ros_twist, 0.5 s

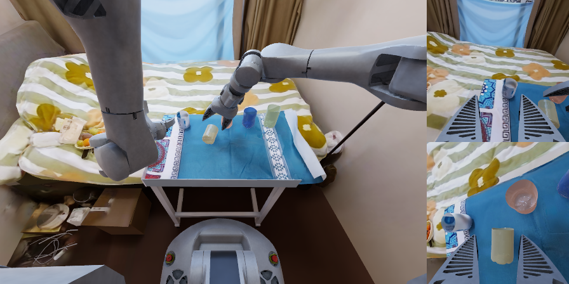R 618 33 89, 27 33 -90, -22 -89 -39, 88. L 541 237 171, 84 1 -54, 7 -99 9, 86. Base. Head 0 51. Camera 47 25 631, 64 1 -76, 1 -100 -1

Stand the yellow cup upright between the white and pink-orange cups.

right_twist: {linear: {x: 0.007, y: 0.009, z: -0.036}, angular: {x: -0.07, y: 0.16, z: 0.01}}
right_gripper: {position: 0.088}
left_twist: {linear: {x: 0.000, y: 0.000, z: 0.000}, angular: {x: 0.00, y: 0.00, z: 0.00}}
left_gripper: {position: 0.087}
cmd_vel: {linear: {x: 0.000, y: 0.000}, angular: {z: 0.000}}
head: {pan: 0.00, tilt: 0.00}
